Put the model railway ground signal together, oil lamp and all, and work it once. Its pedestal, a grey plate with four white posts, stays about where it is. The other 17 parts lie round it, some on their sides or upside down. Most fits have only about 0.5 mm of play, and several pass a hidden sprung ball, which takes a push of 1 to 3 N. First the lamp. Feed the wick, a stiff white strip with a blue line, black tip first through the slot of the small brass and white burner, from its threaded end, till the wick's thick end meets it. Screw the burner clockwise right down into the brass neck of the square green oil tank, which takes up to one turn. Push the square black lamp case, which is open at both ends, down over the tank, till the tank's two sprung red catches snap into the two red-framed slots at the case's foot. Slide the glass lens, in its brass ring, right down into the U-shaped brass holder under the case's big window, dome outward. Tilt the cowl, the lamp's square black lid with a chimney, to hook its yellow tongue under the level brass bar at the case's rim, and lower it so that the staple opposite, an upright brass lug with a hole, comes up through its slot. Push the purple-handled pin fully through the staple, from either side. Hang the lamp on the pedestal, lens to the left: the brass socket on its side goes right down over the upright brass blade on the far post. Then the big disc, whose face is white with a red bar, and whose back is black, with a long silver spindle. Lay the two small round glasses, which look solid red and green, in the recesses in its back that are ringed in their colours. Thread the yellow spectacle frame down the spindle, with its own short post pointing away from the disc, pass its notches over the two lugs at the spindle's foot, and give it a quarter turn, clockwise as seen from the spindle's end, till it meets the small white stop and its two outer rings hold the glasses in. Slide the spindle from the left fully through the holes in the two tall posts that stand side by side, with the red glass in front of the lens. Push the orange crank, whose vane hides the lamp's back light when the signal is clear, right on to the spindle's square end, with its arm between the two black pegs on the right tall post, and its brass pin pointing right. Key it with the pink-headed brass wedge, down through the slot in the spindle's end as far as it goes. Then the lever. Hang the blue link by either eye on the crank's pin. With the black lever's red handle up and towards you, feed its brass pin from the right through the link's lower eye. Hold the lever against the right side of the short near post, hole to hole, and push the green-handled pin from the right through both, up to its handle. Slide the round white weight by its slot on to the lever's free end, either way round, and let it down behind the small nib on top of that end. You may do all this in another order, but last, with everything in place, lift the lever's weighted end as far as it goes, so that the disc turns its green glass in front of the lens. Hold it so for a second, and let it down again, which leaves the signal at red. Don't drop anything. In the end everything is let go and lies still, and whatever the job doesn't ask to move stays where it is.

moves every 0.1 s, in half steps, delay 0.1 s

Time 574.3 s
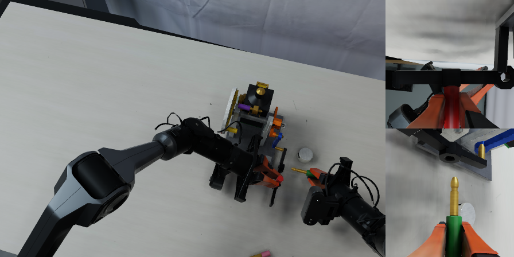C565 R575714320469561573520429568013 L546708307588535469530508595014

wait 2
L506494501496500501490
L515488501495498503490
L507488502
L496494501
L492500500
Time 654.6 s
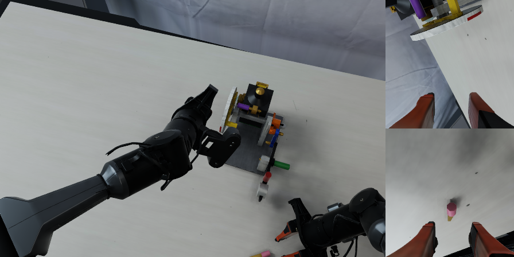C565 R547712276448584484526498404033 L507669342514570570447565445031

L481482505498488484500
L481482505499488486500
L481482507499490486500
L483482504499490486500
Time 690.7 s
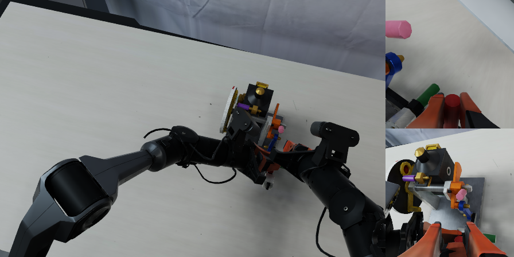C565 R551677321484566574592537487022 L548698327591542496521445419014

L498502482533502492500
L497502478539502491500
L498504474543504492500
L499504478536506495500
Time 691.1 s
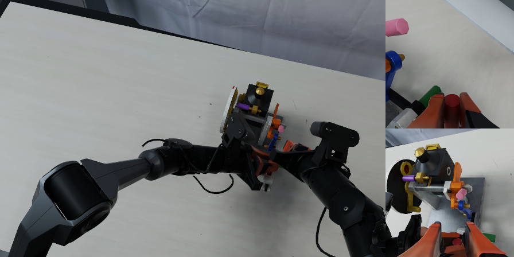C565 R551677321484566574592537487022 L547698326593536504521455413014

L499506480534506496500
L499508480536506495500
L499508478536506495500
L499510478537506493500
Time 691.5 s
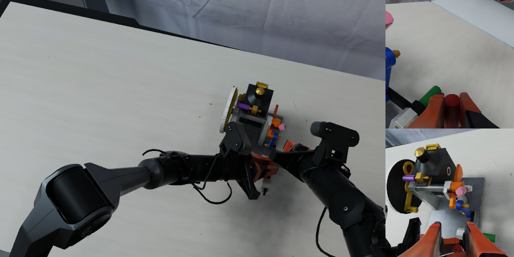C565 R551677321484566574592537487022 L546698324594532509519468407014

L499510478539504493500
L499508480534506494500
L499510480534504494500
L499510480535504493500
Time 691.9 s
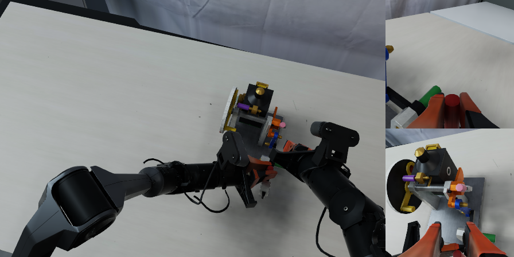C565 R551677321484566574592537487022 L545699322596526513518480404014

L499510480537504493500
L499510480535504493500
L500508484526504496500
L501504485518504498500
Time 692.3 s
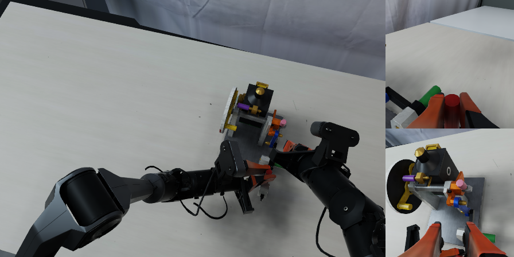C565 R551677321484566574592537487022 L545699321597521515517491402014

L501502487512504499500
L501502487510504500500
L501502487510504500500
L501502487510504500500
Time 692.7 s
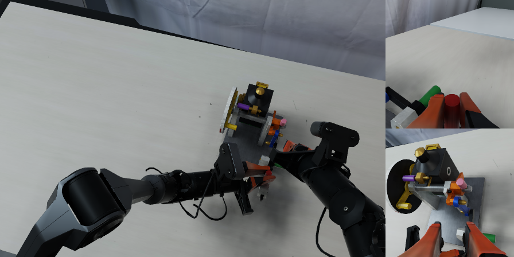C565 R551677321484566574592537487022 L545699320597520515517494402014

L502500489508504500500
L502500491
L502500491
L502498491
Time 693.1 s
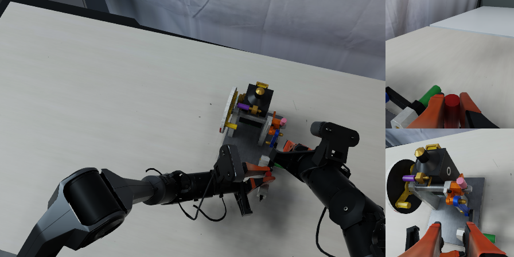C565 R551677321484566574592537487022 L545699320597520515516496401014

L502498493
L502498493
L502498493
L502498493
L502498493
L502500493
L503500495
L501498496
L503498495
L501500496
L501500496
L501498496
hold
L501498498500500500520
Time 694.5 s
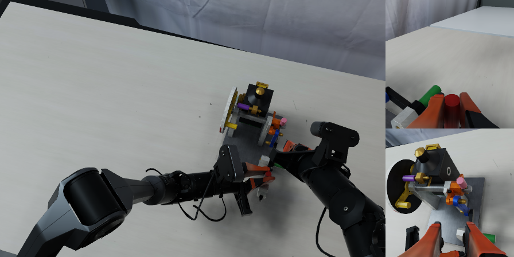C565 R551677321484566574592537487022 L545699320597520515516496401018

L501498496500500500520
L500498498500500500512
hold
L490492500
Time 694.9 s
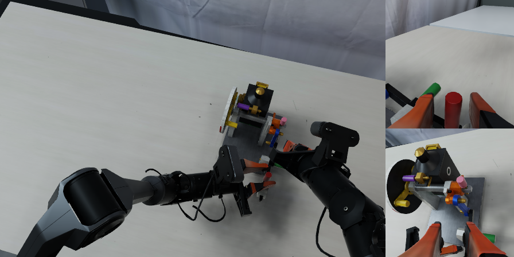C565 R551677321484566574592537487022 L544700320597521515516496401033

L477490499
L462486495
L453482495
L440472500505498497500
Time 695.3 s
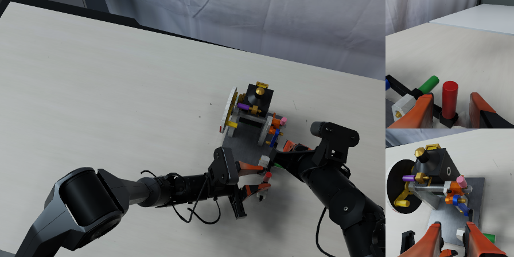C565 R551677321484566574592537487022 L538700318596521516517495402033

L433464504508498498500
L436442526514492497500
L441426545516486498500
L457408562520480497500
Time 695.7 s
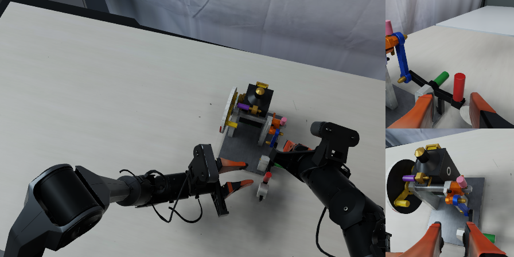C565 R551677321484566574592537487022 L528690323596518522523500403033

L468402572520478499500
L471402577518474500500
L470400581516472500500
L463398583515470501500
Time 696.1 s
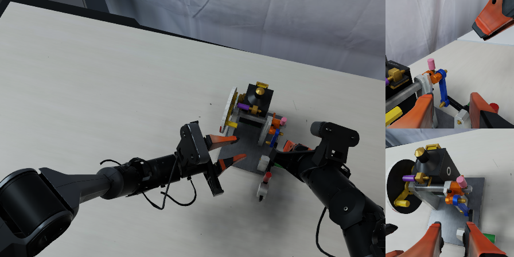C565 R551677321484566574592537487022 L524676332593515534533508406033

L456400583511468502500
L444408584507464504500
L436416585503462505500
L431436579498462507500
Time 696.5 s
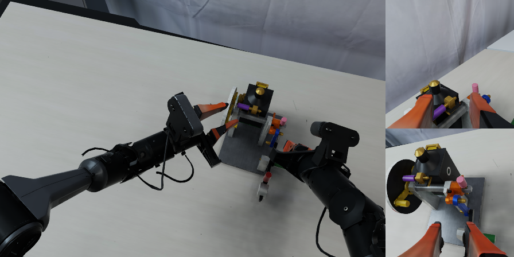C565 R551677321484566574592537487022 L516661344585514551549513414033

L434454567494466508500
L441468553494472508500
L459478537496482507500
L466482529497484505500
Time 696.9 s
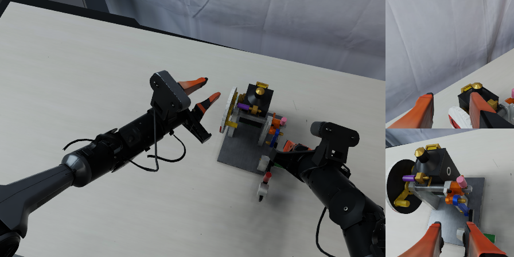C565 R551677321484566574592537487022 L506656352575520563562513422033

L467482524497486503500
L466482523497486503500
L470480522497488503500
L474482519497490503500
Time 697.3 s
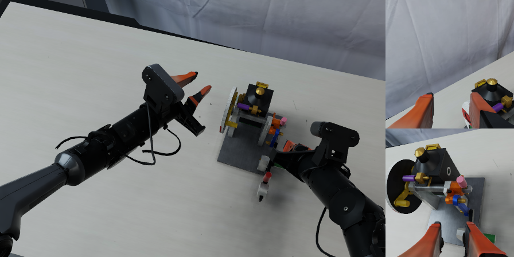C565 R551677321484566574592537487022 L501656355570524567566512426033

L478482518499490502500
L479482515498490500500
L479482515498490500500
L479482515499492502500
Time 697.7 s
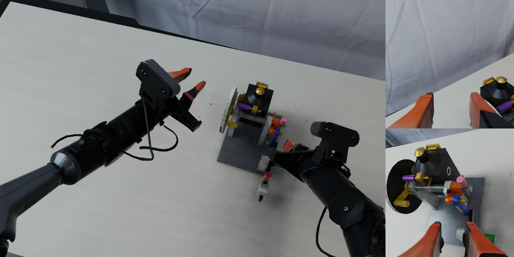C565 R551677321484566574592537487022 L499655357567526570569511429033

L484482512500494502500
L490484509
L493484506
L493484506
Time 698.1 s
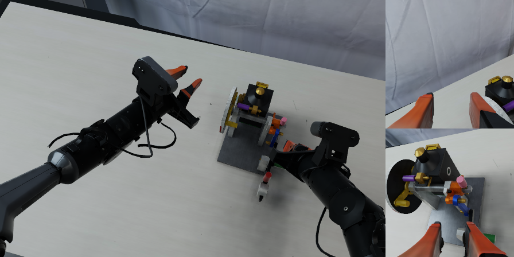C565 R551677321484566574592537487022 L498655357566527570570511430033

L493484506
L495488505
L499492502
hold
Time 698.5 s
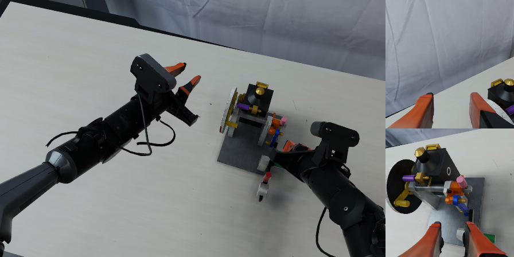C565 R551677321484566574592537487022 L497653358565526571571512430033

hold
hold
hold
hold
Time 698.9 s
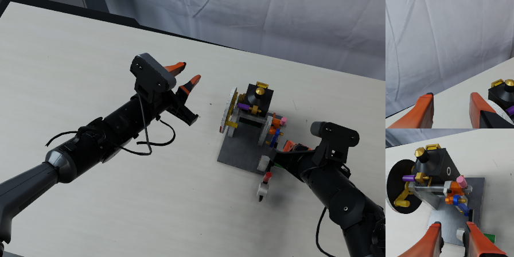C565 R551677321484566574592537487022 L497653358565526571571512431033

hold
hold
hold
hold
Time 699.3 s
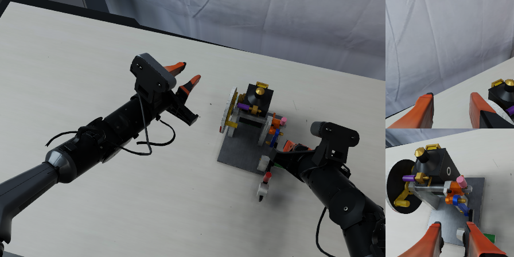C565 R551677321484566574592537487022 L497653358565526571571512431033

hold
hold
hold
hold
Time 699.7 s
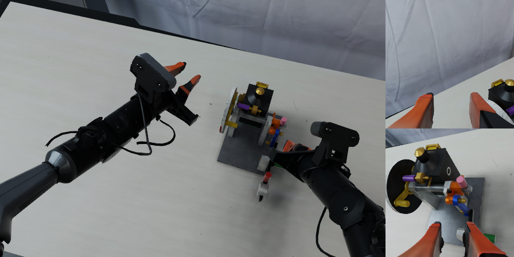C565 R551677321484566574592537487022 L497653358565526571571512431033

hold
hold
hold
hold
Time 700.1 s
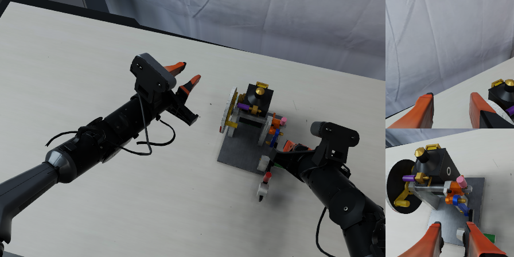C565 R551677321484566574592537487022 L497653358565526571571512431033

done
